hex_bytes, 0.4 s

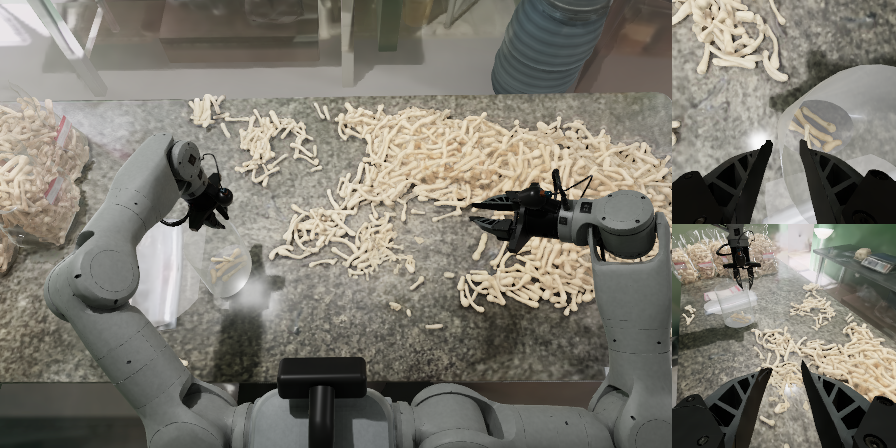R 255 824 422, -75 54 38, 45 0 89, 32. L -296 1024 506, 20 98 -6, -24 -1 -97, 29. Camera 1195, -2 90 44, 100 2 0

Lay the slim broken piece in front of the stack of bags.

800800800800800800985A9A85150A8189307B0A2B
